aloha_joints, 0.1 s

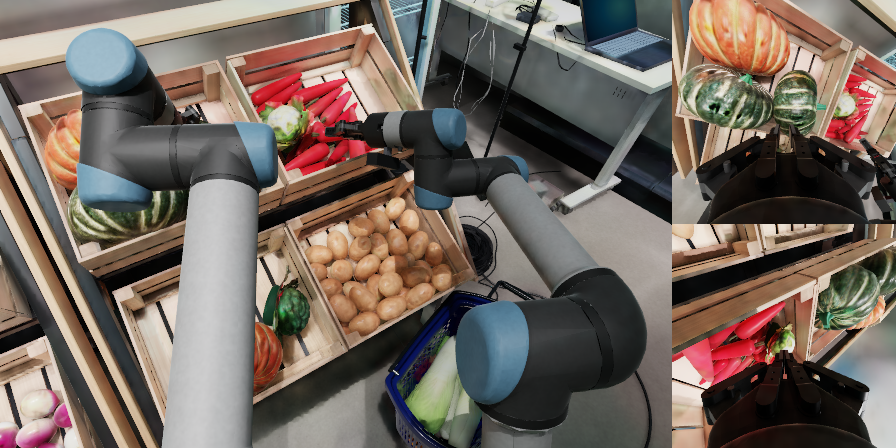R joints -169 -58 66 -156 -43 195, 732 214 918, 43 83 -36, -58 56 58, 1. L joints -172 -98 79 -104 -86 -42, 505 473 1017, 54 14 -83, 68 -65 33, 16. Camera -70 142 1459, 69 6 -73, 8 -100 0
[-3.005, -1.710, 1.371, -1.821, -1.499, -0.738, 0.19, -2.946, -1.015, 1.153, -2.725, -0.757, 3.399, 0.01]

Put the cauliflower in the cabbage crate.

[-3.114, -1.530, 1.200, -1.829, -1.432, -0.581, 0.19, -2.946, -1.015, 1.153, -2.725, -0.757, 3.399, 0.00]
